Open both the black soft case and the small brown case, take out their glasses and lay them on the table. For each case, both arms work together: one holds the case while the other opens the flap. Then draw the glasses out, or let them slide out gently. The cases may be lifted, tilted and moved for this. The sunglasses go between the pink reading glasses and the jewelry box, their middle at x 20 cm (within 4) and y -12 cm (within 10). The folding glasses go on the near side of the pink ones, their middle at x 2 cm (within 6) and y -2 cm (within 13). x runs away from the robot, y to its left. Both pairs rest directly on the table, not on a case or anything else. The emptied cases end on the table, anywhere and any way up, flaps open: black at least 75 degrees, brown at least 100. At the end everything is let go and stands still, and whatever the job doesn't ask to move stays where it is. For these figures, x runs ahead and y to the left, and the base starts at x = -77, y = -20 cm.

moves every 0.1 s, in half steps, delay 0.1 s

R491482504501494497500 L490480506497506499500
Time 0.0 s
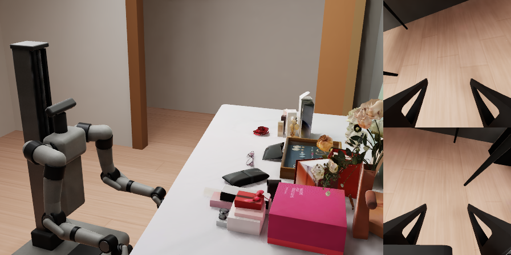C520 R449820615564566461464481409089e344767669 L498825745572568484462519410089e387768781

R487454510503486492500 L479454511493514499500
R467424515509474490500 L459422525490524497500
R454406519511466489500 L442404539488532498500
R447398519508464488500 L432396540488536496500
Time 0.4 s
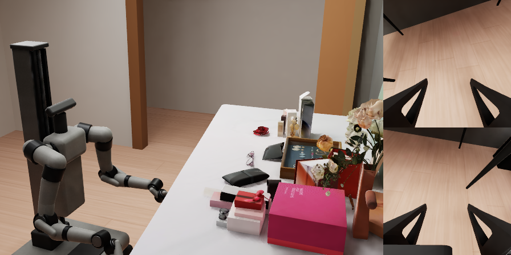C520 R445809616571564471474486405089e335767666 L493812747570564470451513414089e381768791

R448402526510464487500 L430400539488536498500
R448404532511462489500 L427404532487536499500
R446404533511462489500 L427402527485536500500
R449404534511462489500 L426402526485536500500
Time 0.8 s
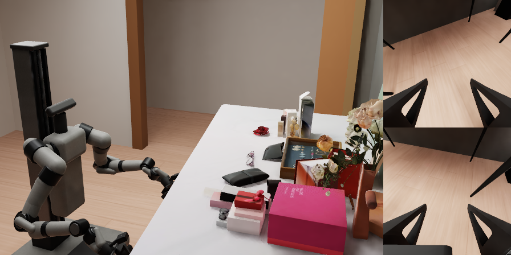C520 R434787618581558493496493400089e318763659 L481788755562557447432505427089e370763809

R450404536513462488500 L427400523487538499500
R463426532510468492500 L443424514489530500500
R475446528506476493500 L460448508491522499500
R491474525505484496500 L475478497494512500500
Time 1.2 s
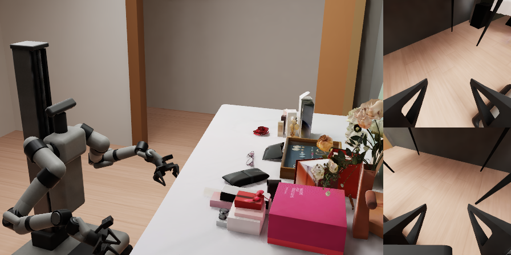C520 R424770621584552513516499401089e309759657 L469769761550551429418500442089e362759816

R500488515503492497500 L491494499e496490512
R503494514 L494502491e501490513
R504494516 L498502496
R504496516
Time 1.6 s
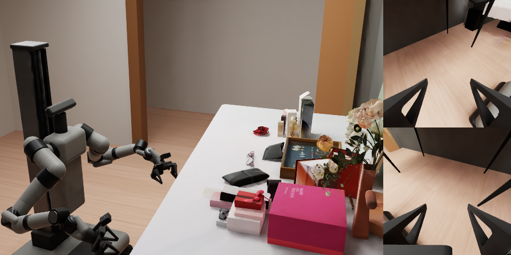C520 R423768622584551517520500402089e308758656 L467767761547549427416498446089e361758817

R504496516
R504498509
R502498506e495494493
R502498504
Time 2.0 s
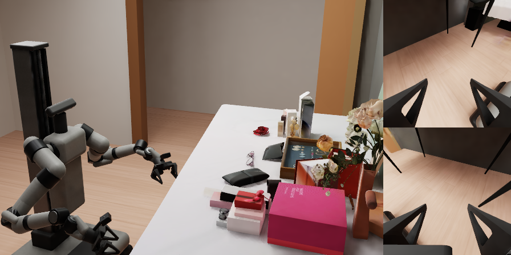C520 R423768623584550518521500402089e308758656 L467767761547549427416499446089e361758818

hold
R501486497e499486498 L500486500e501484502
R500472496e499472498 L500472500e501470502
R499464498e499460503 L500466500e499462498
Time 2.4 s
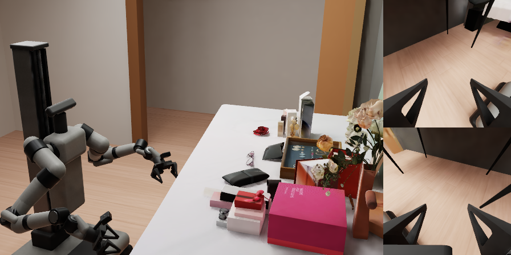C520 R424767624584550520522501402089e307757656 L467765761547549426416499446089e361756818

R499458498e499452503 L499462498e498454494
R500454496e500450500 L501458502e498454496
R500456494e500454500 L500458500e499456498
R499460498e499454503 L500460500e498456496
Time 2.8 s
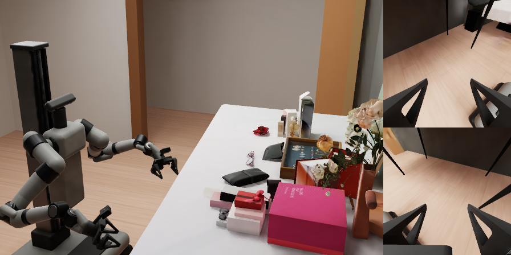C520 R424760624584550520522501402089e307750655 L467759761547549427416499446089e361750819

R499456498e500450504 L500458500e498452494
R500454496e501450502 L501456502e498452496
R500456496e500454500 L500456500e499456498
R499460498e499454503 L500460500e498456496
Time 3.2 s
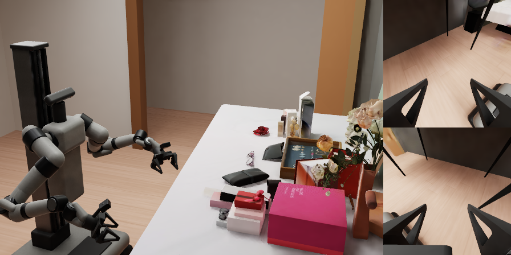C520 R424753624584550520522501402089e307743655 L467752761547549427416499446089e361743819

R499456498e500450504 L500460500e498452494
R498454494e501450502 L501456502e498452496
R500458496e500454500 L498458501e498456496
R501460497e501454502 L500460500e498456494
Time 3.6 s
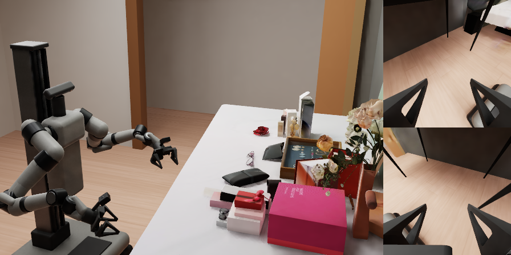C520 R424746624585550519522501402089e307736655 L467745761547549427416499446089e361736819

R499456498e499450503 L500460500e498452494
R499456498e499450503 L500456500e498452496
R500456496e500454500 L500456500e501456497
R499460498e501454502 L500460500e498456494
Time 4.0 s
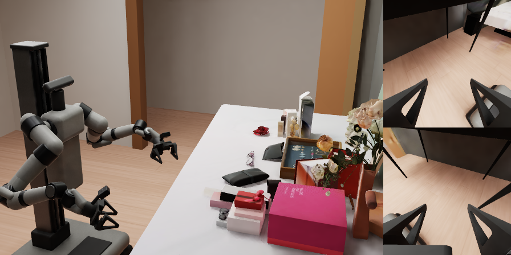C520 R424739624584550520522501402089e307729655 L467738761547549427416499446089e361729819

R499456498e500450504 L500458500e498452494
R500454496e501450502 L501456502e498452496
R500458496e500454500 L500456500e499456498
R499462498e499454503 L500460500e498456496
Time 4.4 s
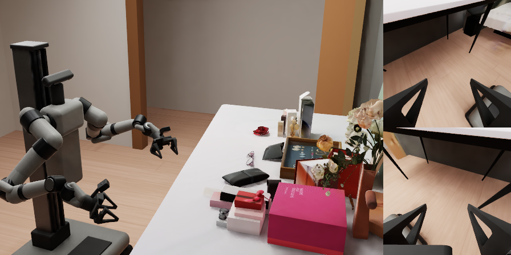C520 R424732624585550519522501402089e307722655 L467731761547549427416499446089e361722819

R499456498e500450504 L500458500e498452494
R498454496e501450502 L500456500e498452496
R500458496e500454500 L500456500e499456498
R501460497e501454502 L500460500e498456496
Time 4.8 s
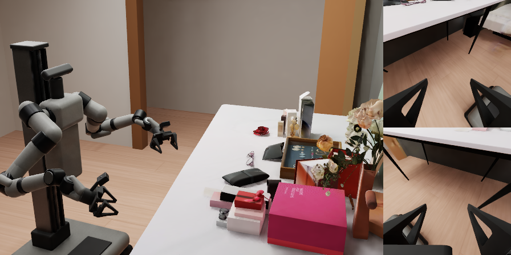C520 R424725624585550519522501402089e307715656 L467724761547549427416499446089e361715819

R499456498e499450503 L500458500e498452494
R499456498e499450503 L501456502e498454496
R500458496e500454500 L500458500e498456496
R501460497e501454502 L500460500e498456494
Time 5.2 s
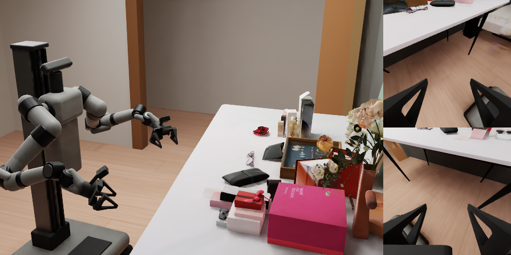C520 R424718624585550520522501402089e307708655 L467717761547549427416499446089e361708819

R499456498e500450504 L500458500e498452494
R498454496e499450503 L501456502e498452496
R500456496e500454500 L499456498e499456498
R499460498e501454502 L500460500e498456496
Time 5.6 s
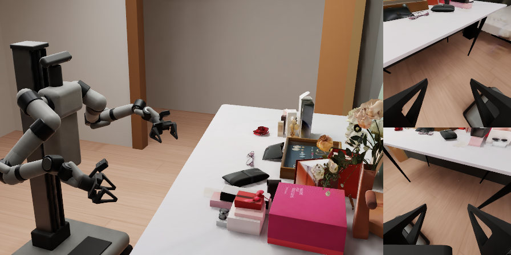C520 R424711624585550519522501402089e307701655 L467710761547549427416499446089e361701818

R499456498e500450504 L500458500e498452494
R500456496e501450502 L501456502e498452496
R500458496e500454500 L500456500e499456498
R499460498e499454503 L500460500e498456496
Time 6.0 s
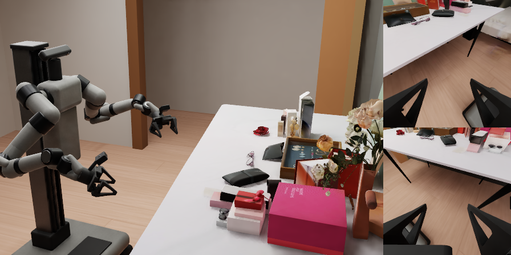C520 R424704624585550519522501402089e307694656 L467703761547549427416499446089e361694819

R499456498e499450503 L500460500e498452494
R498454496e500450500 L501456502e498454496
R501458497e500454500 L498458501e498456496
R499460498e501454502 L500460500e498456494
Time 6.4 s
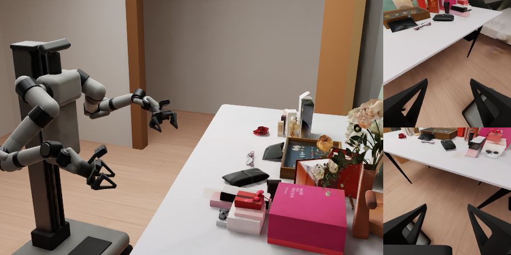C520 R424697624585550519522501402089e307687655 L467696761547549427416500446089e361687819

R499456498e500450504 L499460498e498452494
R500454496e501450502 L500456500e498452496
R500458496e500454500 L500456500e501456497
R499462498e499454503 L501460502e498456496
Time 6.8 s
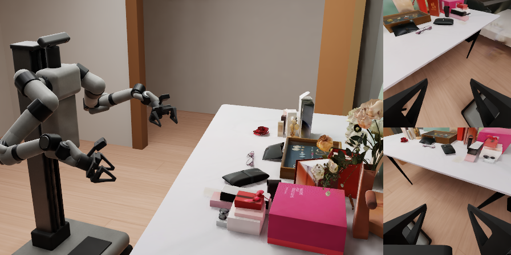C520 R424690624585550519522501402089e307680655 L467689761547549427416499446089e361680818

R499458498e500450504 L500458500e498452494
R498454496e501450502 L500454500e498452496
R498458496e500454500 L500456500e501456497
R501460497e501454502 L501460502e498456496
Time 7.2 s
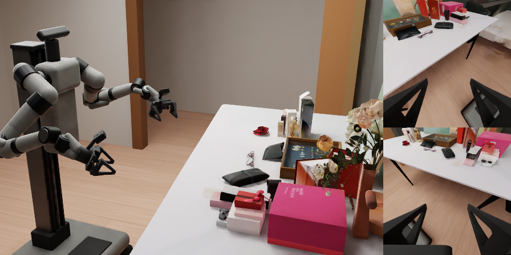C520 R424683624585550519522501402089e307673655 L467682761547549427416499446089e361673818

R499456498e501450502 L500460500e498452494
R498456496e501450502 L500456500e498454496
R500458496e500454500 L498458501e499456498
R498460496e500456500 L500458500e501458497
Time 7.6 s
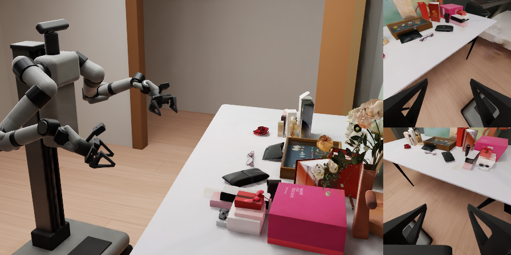C520 R424675624585550519522501402089e307666655 L467675761547549427416499446089e361666818

R499460498e499454503 L500462500e498456496
R499456498e499450503 L500460500e498452494
R500466496e501462502 L501468502e500464496
R500484496e500480500 L500484500e501482497
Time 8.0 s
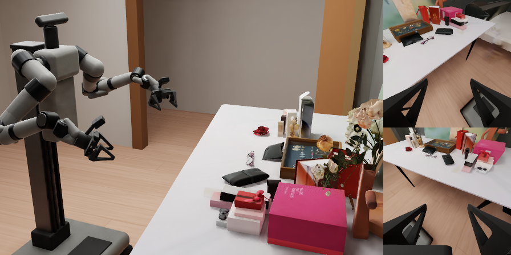C520 R424668624585550519522501402089e307660655 L467668761547549427416500446089e361659818

R498496496e500492500 L500496500e501494497
Re501496502 Le501498497
Re500496500 Le501498497
R500502496e500496500 Le501498497
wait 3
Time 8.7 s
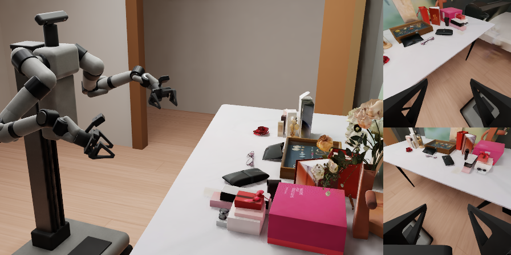C520 R424667624585550519522501402089e307658655 L467667761547549427416499446089e361658818

hold
B505501500
B510501500
B515502500
B518502500
B519503500
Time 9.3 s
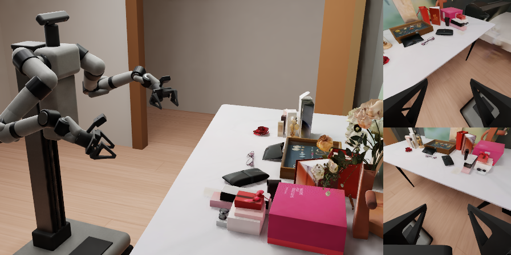C520 R426667623584550519522500402089e309658655 L469667760547549427416499446089e363658818

B519503500
B519504500
B519504500
B519504500
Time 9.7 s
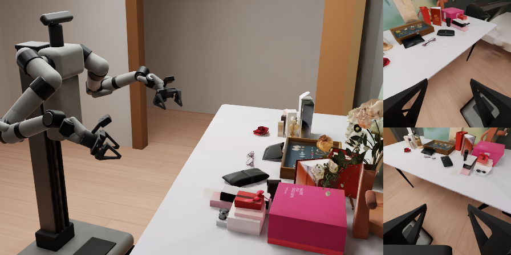C520 R430667622584550519522500402089e314658653 L474667759547549427416499446089e368658816

B519503500
B519503500
B519503500
B519503500
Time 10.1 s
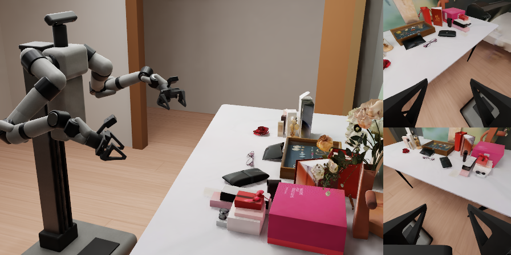C520 R435667621585550519522500402089e318658652 L479667758547549427416499446089e372658815

B519503500
B519503500
B519504500
B519504500
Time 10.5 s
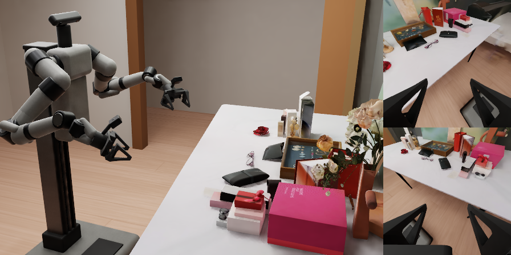C520 R440667620585550519522500402089e323658651 L483667756547549427416499446089e377658814

B520504500
B520503500
B520503500
B519503500
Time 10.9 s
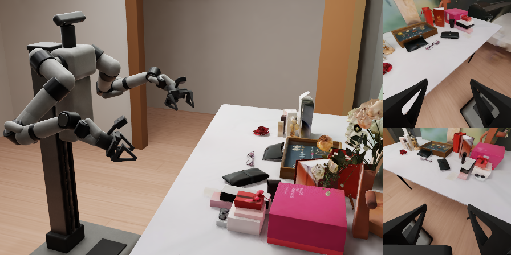C520 R445667618585550519522500402089e328658650 L488667755547549427416499446089e382658813

B519503500
B519503500
B519504500
B519504500
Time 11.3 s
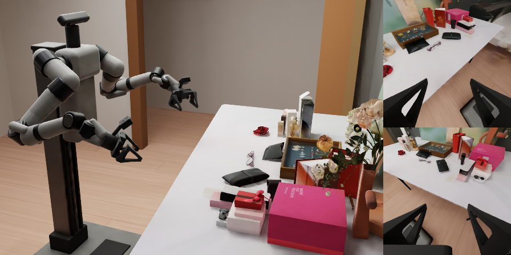C520 R449667617585550519522500402089e333658649 L493667754547549427416499446089e387658812

B519504500
B519503500
B519503500
B519503500
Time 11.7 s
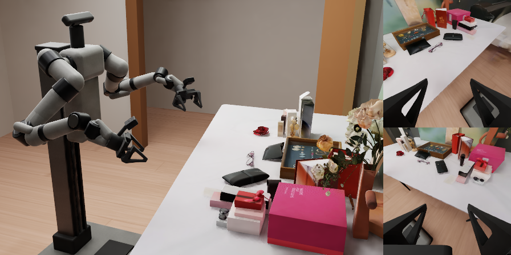C520 R454667616585550519522500402089e338658648 L498667753547549427416499446089e391658810

B519503500
B519503500
B519504500
B519504500
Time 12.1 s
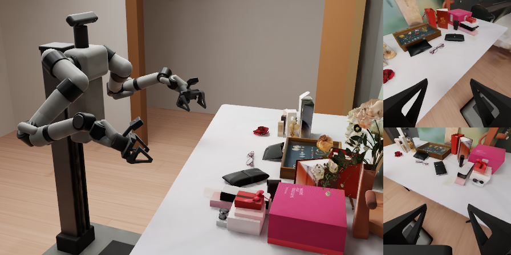C520 R459667615585550519522500402089e342658646 L502667752547549427416499446089e396658809

B519504500
B519503500
B519503500
B519503500
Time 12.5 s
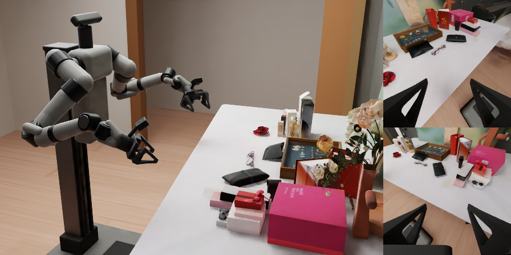C520 R464667614585550519522500402089e347658645 L507667750547549427416499446089e401658808

B519503500
B519503500
B519503500
B519504500
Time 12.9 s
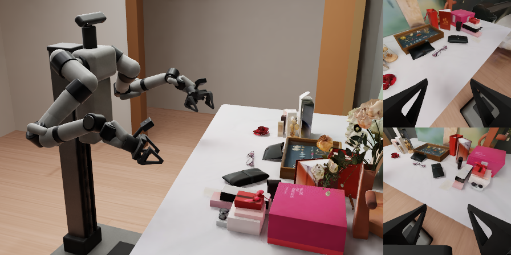C520 R468667612585550519522500402089e352658644 L512667749547549427416499446089e406658807

B519504500
B520504500
B520503500
B520503500
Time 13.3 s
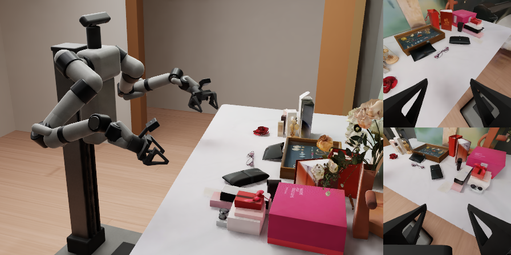C520 R473667611585550519522500402089e356658643 L517667748547549427416499446089e410658806

B519503500
B519503500
B519504500
B519504500
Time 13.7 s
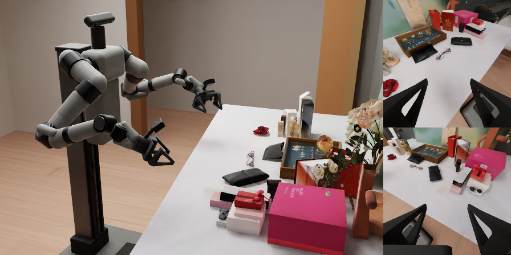C520 R478667610585550519522500402089e361658641 L521667747547549427416499446089e415658804

B519504500
B519503500
B519503500
B519503500
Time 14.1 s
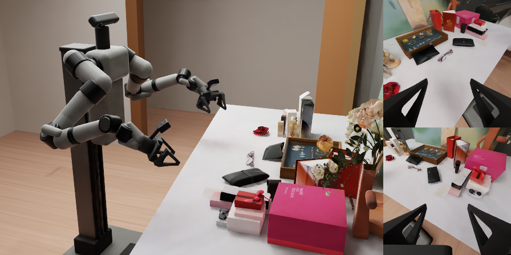C520 R483667609585550519522500402089e366658640 L526667746547549427416499446089e420658803

B519503500
B519503500
B519503500
B519504500
